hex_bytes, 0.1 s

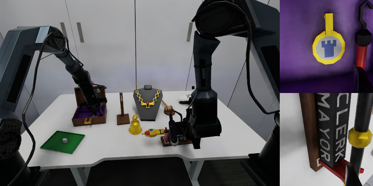R 208 400 413, 17 71 69, -9 -68 72, 32. L -235 449 582, 17 99 3, 98 -17 13, 21. Camera 505, 0 48 88, 100 0 0

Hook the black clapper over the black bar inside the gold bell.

8F68707D085C8D297097E7FA80483A8017F77ECCA7
